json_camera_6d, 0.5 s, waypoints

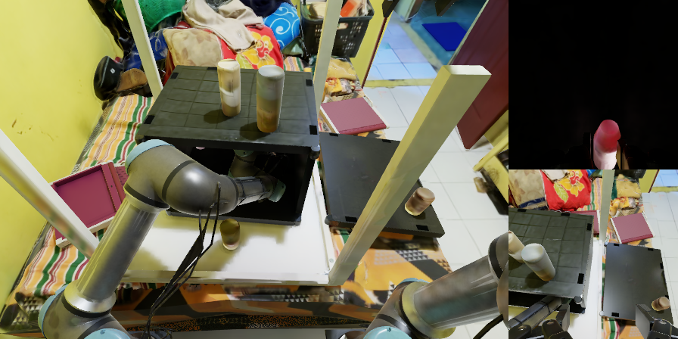R 229 -232 382, 0 20 98, 100 -2 1, 73. L 135 -113 1174, 56 -9 82, 72 53 -44, 29. Camera 907, 1 -62 -79
{"right": {"position": [0.229, -0.232, 0.382], "rotation": [-0.025, -0.980, 0.198, 1.000, -0.024, 0.009], "gripper": 0.073}, "left": {"position": [0.135, -0.113, 1.174], "rotation": [0.394, -0.843, -0.366, 0.725, 0.530, -0.440], "gripper": 0.029}}

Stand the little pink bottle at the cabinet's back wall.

{"right": {"position": [0.229, -0.232, 0.382], "rotation": [-0.030, -0.980, 0.199, 1.000, -0.028, 0.009], "gripper": 0.073}, "left": {"position": [0.136, -0.114, 1.180], "rotation": [0.373, -0.855, -0.359, 0.729, 0.510, -0.456], "gripper": 0.000}}
